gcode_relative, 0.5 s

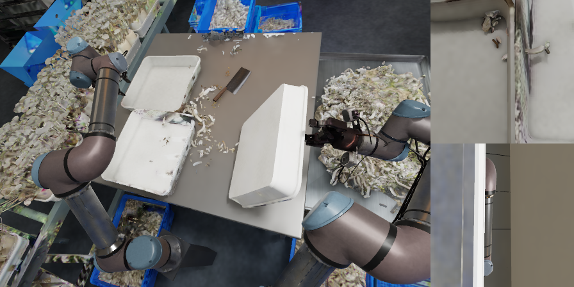R 582 -77 393, -24 92 32, 8 -31 95, 88. L 593 810 293, 13 2 -99, -97 -18 -13, 72. Camera 196 -136 1058, 31 40 -86, 44 -86 -24

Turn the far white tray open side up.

T1 G91 G1 X-5.4 Y20.8 Z-12.2 A3.8 B1.1 C0.0 S87.6
T2 G91 G1 X0.0 Y0.0 Z0.0 A0.0 B0.0 C0.0 S72.3
